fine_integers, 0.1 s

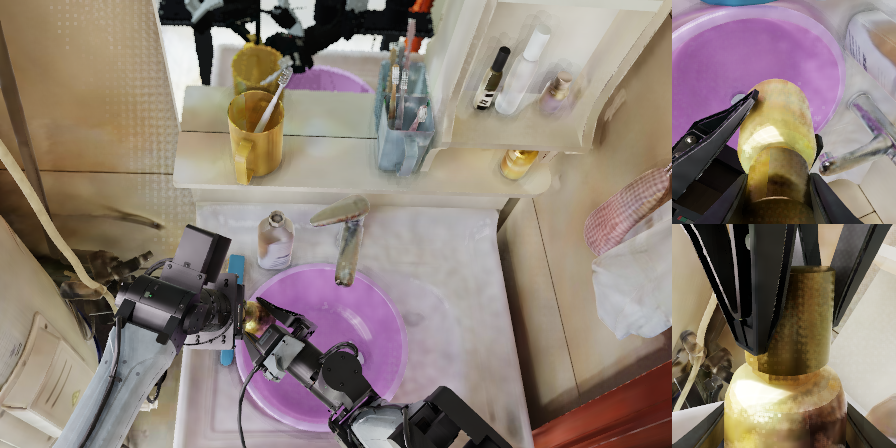R 338 74 165, 65 76 5, 66 -60 44, 51. L 322 93 218, 30 -34 -89, 95 -1 32, 29. Camera -8 28 1058, 50 -9 -86, -3 -100 9
33813,7384,16481,-15726,-12191,-20484,5131,32216,9256,21795,19551,18223,-129,2892

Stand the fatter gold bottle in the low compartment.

33522,7555,16090,-15675,-12340,-20275,3920,31843,9315,20810,19693,18528,-44,1746
